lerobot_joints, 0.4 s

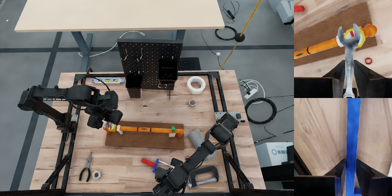R joints 41 133 103 -60 0 63, -288 -131 13, 1 -1 -100, 92 -38 1, 13. L joints -1 81 80 -76 3 112, -16 177 214, -5 -20 -98, 41 89 -21, 11. Camera -314 -31 1029, 45 2 -89, 0 -100 -3
{"right_j1.pos": 40.6, "right_j2.pos": 132.6, "right_j3.pos": 102.6, "right_j4.pos": -60.3, "right_j5.pos": -0.1, "right_j6.pos": 63.4, "right_grip.pos": 16, "left_j1.pos": -1.0, "left_j2.pos": 81.3, "left_j3.pos": 80.0, "left_j4.pos": -75.6, "left_j5.pos": 2.6, "left_j6.pos": 112.2, "left_grip.pos": 14}

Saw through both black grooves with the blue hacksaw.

{"right_j1.pos": 40.6, "right_j2.pos": 132.0, "right_j3.pos": 103.9, "right_j4.pos": -62.2, "right_j5.pos": -0.1, "right_j6.pos": 63.3, "right_grip.pos": 0, "left_j1.pos": -5.3, "left_j2.pos": 69.4, "left_j3.pos": 65.5, "left_j4.pos": -60.2, "left_j5.pos": 3.5, "left_j6.pos": 114.9, "left_grip.pos": 0}
